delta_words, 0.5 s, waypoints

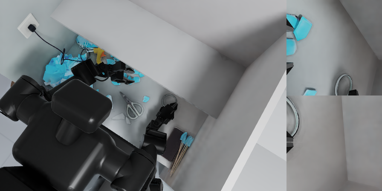R 175 1408 304, 60 47 64, 73 0 -68, 2. L -63 1375 462, 78 62 1, 1 1 -100, 47. Camera 1431, 0 97 25, 100 0 0

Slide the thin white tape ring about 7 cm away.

R right 0 tipaway 0 close 2 L left 9 down 4 cw 3 tipleft 2 close 1
